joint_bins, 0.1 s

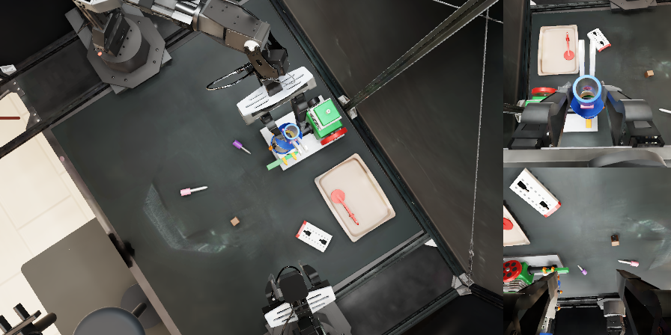R joints -5 -52 52 -6 55 6, 44 -246 196, 10 56 -82, -99 17 -1, 64. L joints 34 3 -6 -25 62 -133, 213 10 296, -4 -65 -76, -100 7 -1, 32. Camera 92 -31 1059, 2 3 -100, 84 -55 0

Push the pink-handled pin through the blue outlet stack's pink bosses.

128 128 128 128 128 128 244 128 128 132 127 125 130 0
